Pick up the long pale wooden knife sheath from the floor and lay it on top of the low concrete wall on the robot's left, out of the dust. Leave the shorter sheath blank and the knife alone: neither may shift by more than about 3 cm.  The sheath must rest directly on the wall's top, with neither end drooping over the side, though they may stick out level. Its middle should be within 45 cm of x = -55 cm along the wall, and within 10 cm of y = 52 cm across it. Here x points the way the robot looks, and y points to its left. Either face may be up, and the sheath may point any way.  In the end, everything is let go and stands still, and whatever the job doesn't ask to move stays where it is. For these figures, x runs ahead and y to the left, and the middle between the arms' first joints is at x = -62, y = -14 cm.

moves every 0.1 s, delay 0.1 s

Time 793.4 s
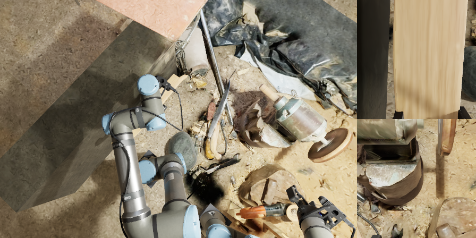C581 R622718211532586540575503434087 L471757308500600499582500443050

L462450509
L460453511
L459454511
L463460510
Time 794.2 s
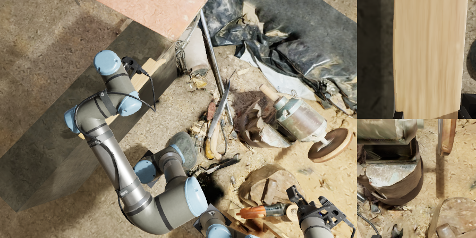C581 R622718211532586540575503434087 L445726314500600499582500443050

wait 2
L479509513
L429531537
L382554551
L411542533
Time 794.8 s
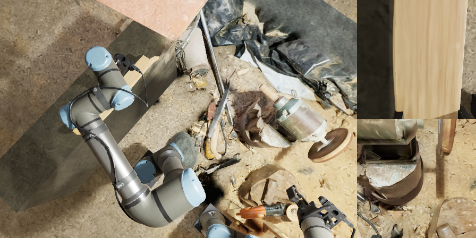C581 R622718211532586540575503434087 L430732322499600500582500443050

L438530516
L477511505
L482509504
hold
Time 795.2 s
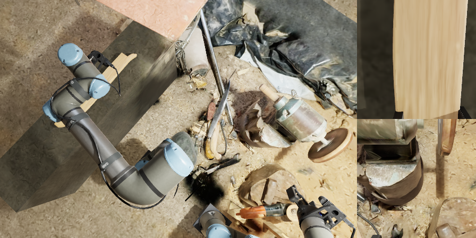C581 R622718211532586540575503434087 L408743329500600499582500443050

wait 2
L500501500
L500502500
L500503500
L500503500
L500503500
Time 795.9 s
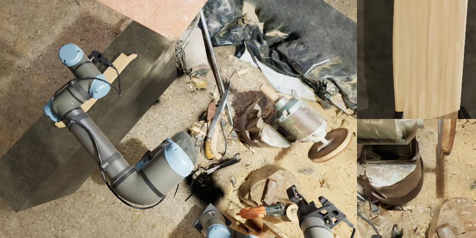C581 R622718211532586540575503434087 L409744329500600499582500443050

L500503500
L499503501
L499502501
L499502501
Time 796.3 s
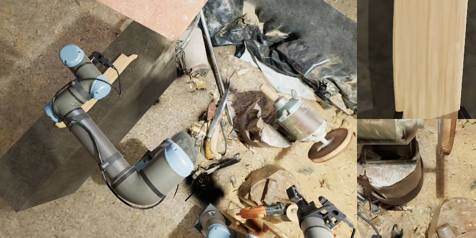C581 R622718211532586540575503434087 L409745329500600499582500443050

L500503500
L500504500
L500503500
L499503500
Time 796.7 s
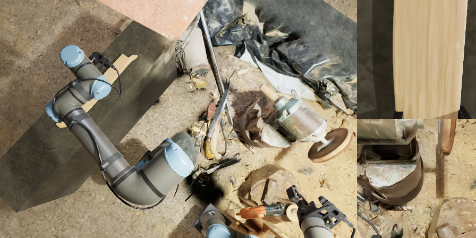C581 R622718211532586540575503434087 L409746329500600499582500443050

L499502500
L500500500
hold
L500499500
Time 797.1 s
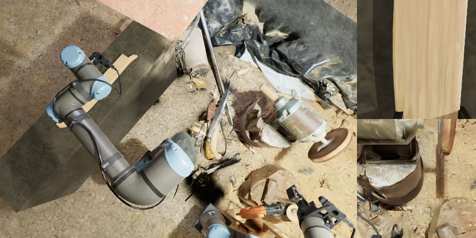C581 R622718211532586540575503434087 L409746329499600500582500443050

hold
hold
hold
hold
L500499500500500500538
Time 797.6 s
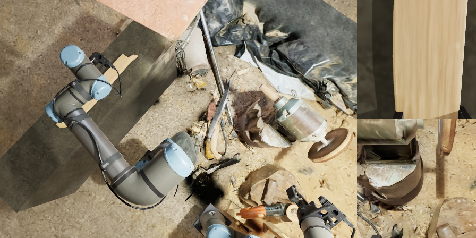C581 R622718211532586540575503434087 L409746328500600499582500443050

L500499500500500500538
L500499500500500500538
L500499500500500500531
L500498500500500500518
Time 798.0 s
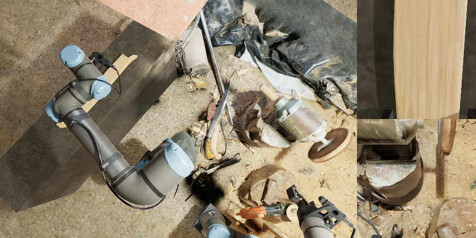C581 R622718211532586540575503434087 L409746329500600499582500443070

L500497500
L500490500
L500483500
L500466500
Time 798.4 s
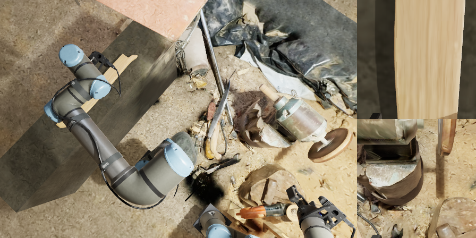C581 R622718211532586540575503434087 L409744329500600499582500443087

L500454500
L500448500
L500451500
L500471500
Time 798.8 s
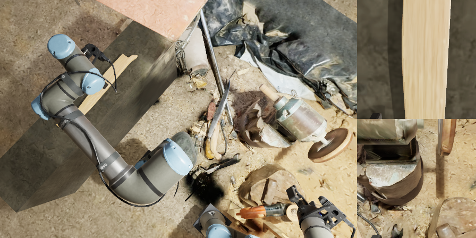C581 R622718211532586540575503434087 L409727329500600499582500443087

L500488500
hold
hold
hold
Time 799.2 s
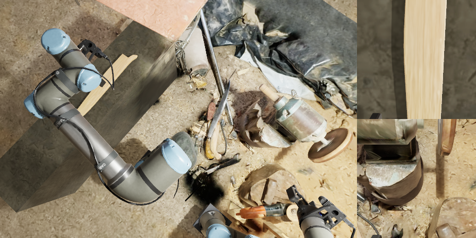C581 R622718211532586540575503434087 L409722329500600499582500443087

hold
hold
hold
hold
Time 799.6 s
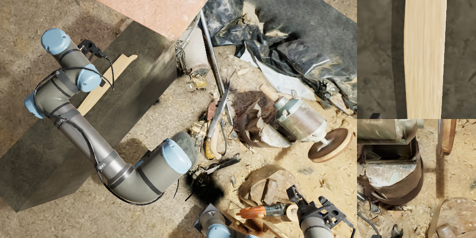C581 R622718211532586540575503434087 L409722329500600499582500443087

hold
hold
hold
hold
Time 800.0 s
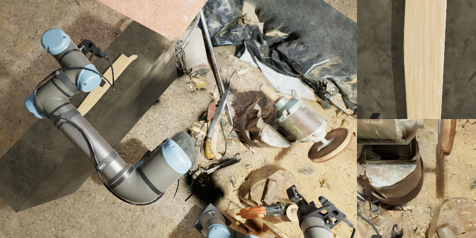C581 R622718211532586540575503434087 L409722329500600499582500443087

hold
hold
hold
hold
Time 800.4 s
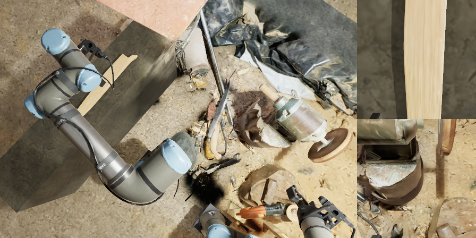C581 R622718211532586540575503434087 L409722329500600499582500443087

done
